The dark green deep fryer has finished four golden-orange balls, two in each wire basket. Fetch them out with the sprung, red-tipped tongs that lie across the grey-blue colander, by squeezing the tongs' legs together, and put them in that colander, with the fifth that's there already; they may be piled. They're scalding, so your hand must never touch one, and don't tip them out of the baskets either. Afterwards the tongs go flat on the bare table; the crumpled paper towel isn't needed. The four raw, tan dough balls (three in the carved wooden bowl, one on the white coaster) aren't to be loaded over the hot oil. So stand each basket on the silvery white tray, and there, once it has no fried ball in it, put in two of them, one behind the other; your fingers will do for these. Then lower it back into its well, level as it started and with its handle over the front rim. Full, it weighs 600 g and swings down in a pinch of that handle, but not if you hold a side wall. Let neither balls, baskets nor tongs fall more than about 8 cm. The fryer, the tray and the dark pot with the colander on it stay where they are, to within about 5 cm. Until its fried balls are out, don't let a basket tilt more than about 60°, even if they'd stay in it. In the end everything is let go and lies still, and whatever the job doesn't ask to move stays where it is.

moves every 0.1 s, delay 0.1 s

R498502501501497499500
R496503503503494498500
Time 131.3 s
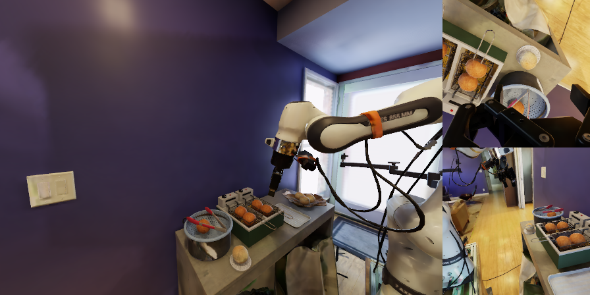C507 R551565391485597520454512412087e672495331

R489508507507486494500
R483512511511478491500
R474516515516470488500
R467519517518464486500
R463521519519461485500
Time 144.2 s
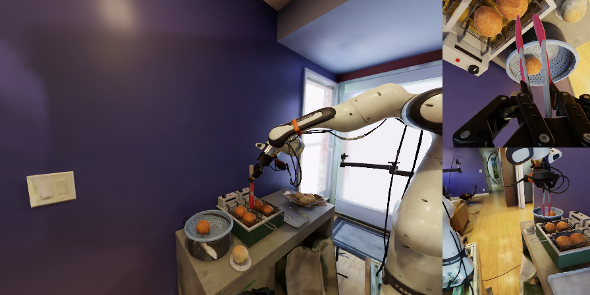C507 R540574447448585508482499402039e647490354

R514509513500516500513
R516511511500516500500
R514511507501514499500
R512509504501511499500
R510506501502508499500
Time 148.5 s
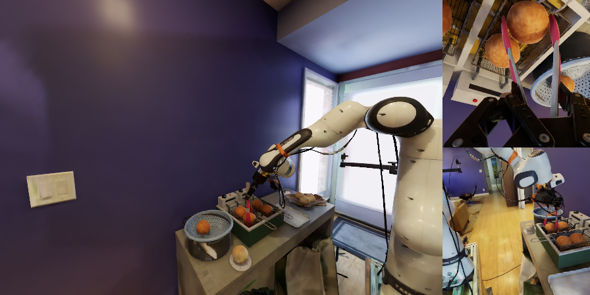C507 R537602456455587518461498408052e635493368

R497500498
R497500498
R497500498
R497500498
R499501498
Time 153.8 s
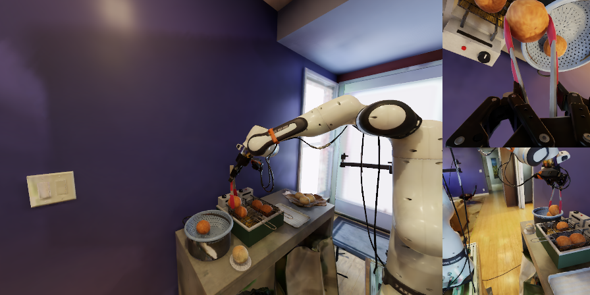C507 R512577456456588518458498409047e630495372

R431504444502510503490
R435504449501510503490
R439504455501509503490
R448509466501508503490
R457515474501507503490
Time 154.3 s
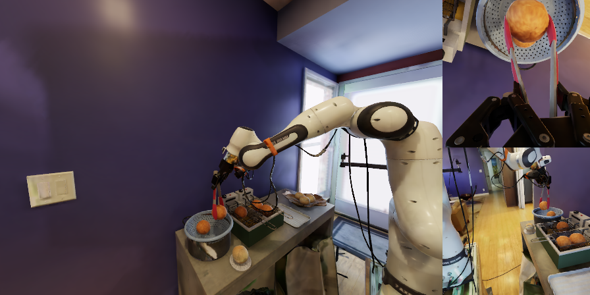C507 R490578434458587524447498415047e622497371

R470531485501504502490
R479544494501503502490
R487552500
R491554502
R495548501
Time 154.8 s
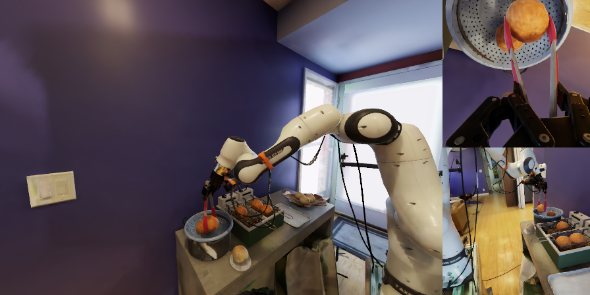C507 R481591428459587526442498418047e614502373

R497540498
R498527496
R499518495
R500508495502498502490
R501503495
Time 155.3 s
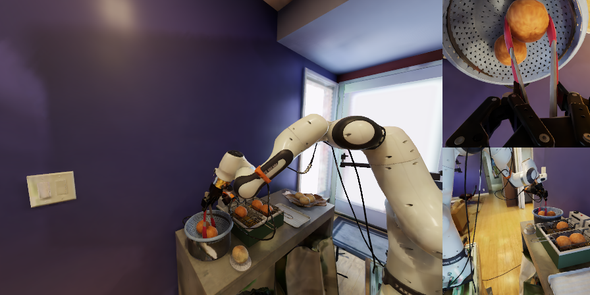C507 R480605429459587527442498419047e608506377

R501500495
R501500495
R502500495
R502500495
R503500495
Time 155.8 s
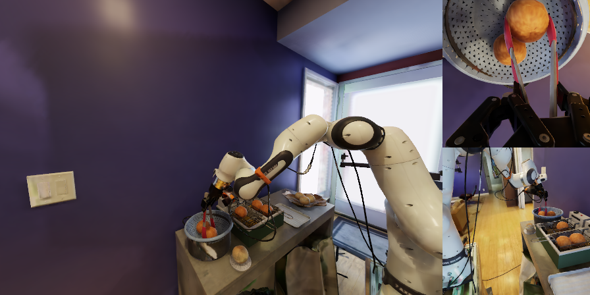C507 R479605429458587527443498418047e608506377

R503500496
R503498498
R503497499
R503496500
R502497500
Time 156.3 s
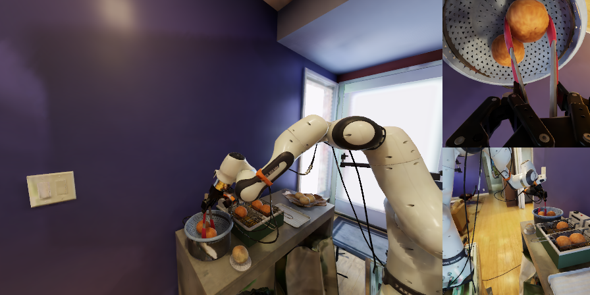C507 R480605428457586527443498418047e608506376

hold
hold
hold
hold
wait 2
R499501500500500499514
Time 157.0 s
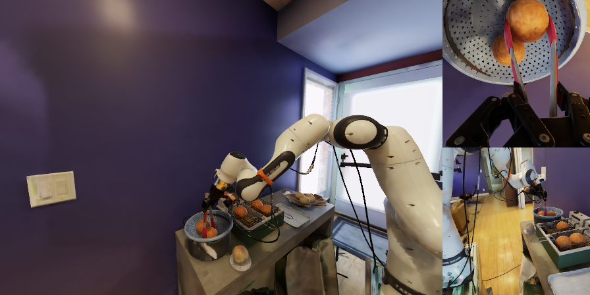C507 R480605428457586527443498418047e608505376

R499501500500500499505
R499501500500500499505
hold
hold
hold
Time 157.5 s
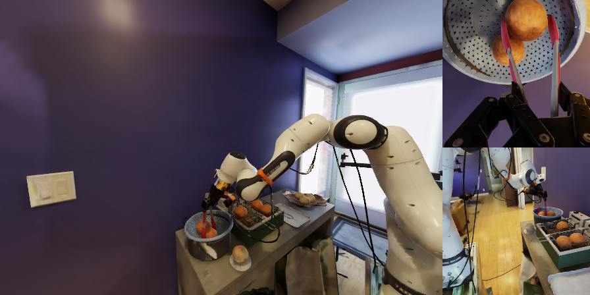C507 R480605428457586527443498418052e609505376

hold
hold
hold
hold
hold
hold
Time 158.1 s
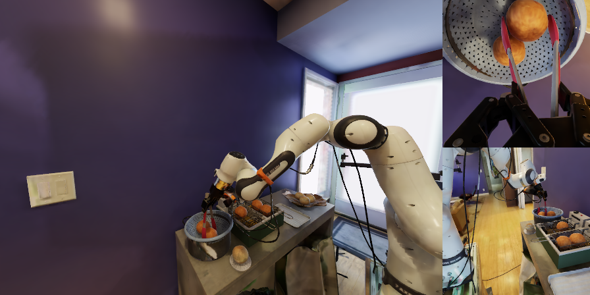C507 R480605428458586528443499418052e609505376

hold
R499496501
R499490501
R499474500
R500459500
R502442499
R504431498
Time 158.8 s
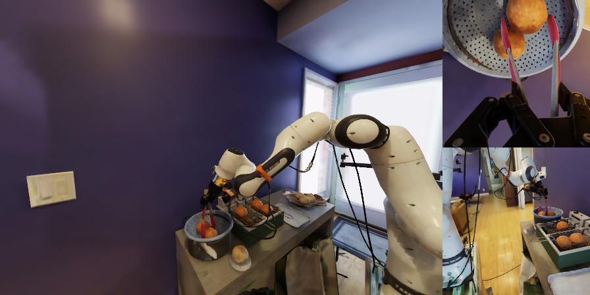C507 R479598429458586529442499418052e610504375

R511434502
R517442505498497500500
R530462515498495500500
R540478524498493499500
R556494535498491499500
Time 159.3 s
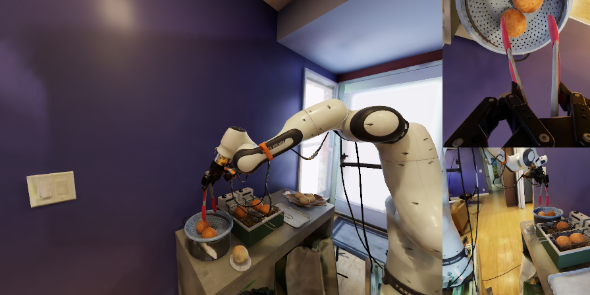C507 R483575433457586528443499418052e619499371

R569504542498490498500
R578507545499490499500
R581506546499489500500
R580505544500489501500
R579504543501489501500
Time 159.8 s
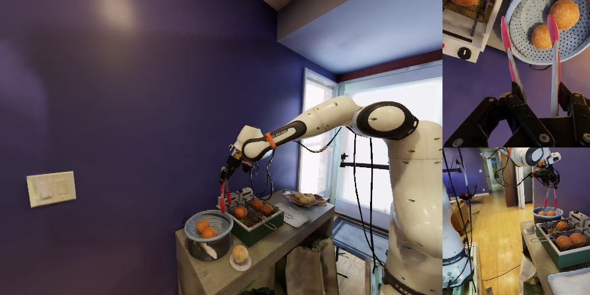C507 R505576451458588521451498413052e627495372

R572503538501490500500
R565503532500491500500
R552502524500492501500
R542501518500493501500
R531501511500495501500
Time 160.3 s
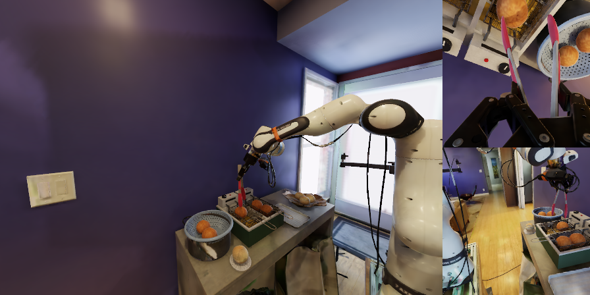C507 R528578468457589517460498408052e633494371

R522500505500496502500
R514499500500497502500
R510499497501497502500
R508499496501498502500
R507498496
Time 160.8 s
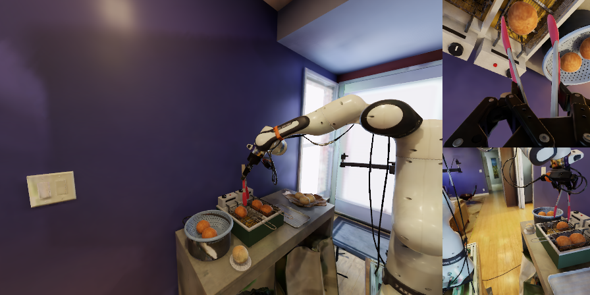C507 R533578471457589515463498407052e635493372

R507498496
R507498496
R507499497
R506499499
R503499500
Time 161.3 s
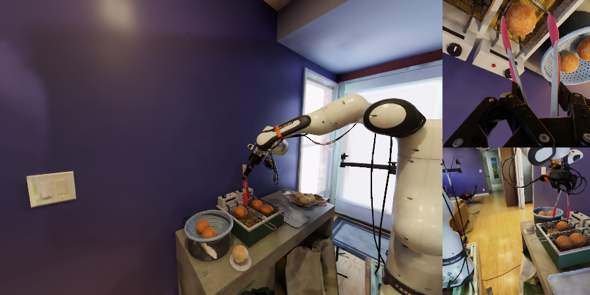C507 R535578470456589515464498407052e636493371

hold
R498500501
R497501502
R497501502
R498501502
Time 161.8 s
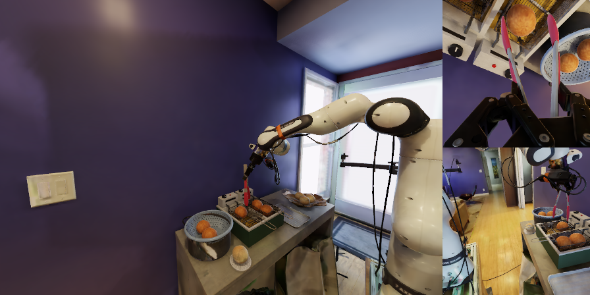C507 R536578469455588515464498407052e636493370

R498501502
R499501502
R499501502
R499501502
R498501501
R498501501
R494502503
R490504505
R479507510500502501500
R469509515500503501500
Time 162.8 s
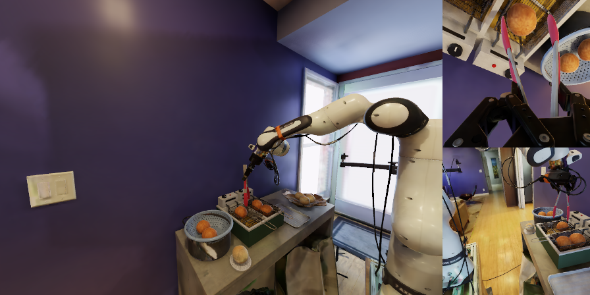C507 R535579470455588516464499407052e636493371

R466515516500503501500
R467520516500503500500
R477524512
R485526509
R492525506
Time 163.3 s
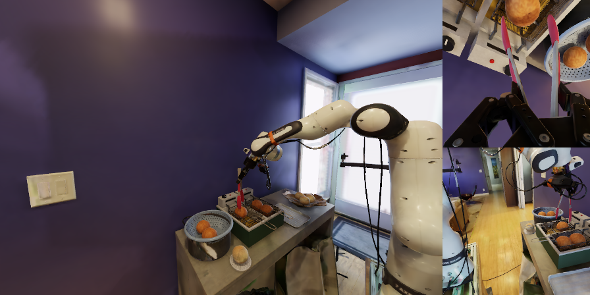C507 R526586473454587517463498407052e630496377

R495522504
R497521502
R498521500
R499523498
R500525497
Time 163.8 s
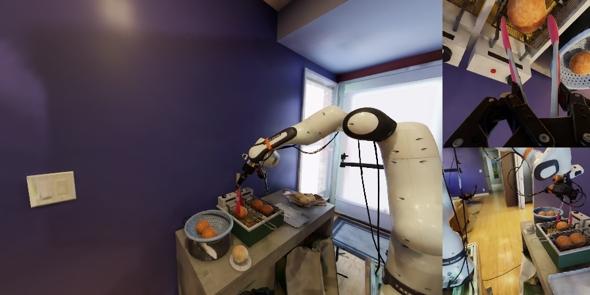C507 R525596475455588517461498408052e627499381

R500522497
R500518497
R500510497
R500504497
R500500497
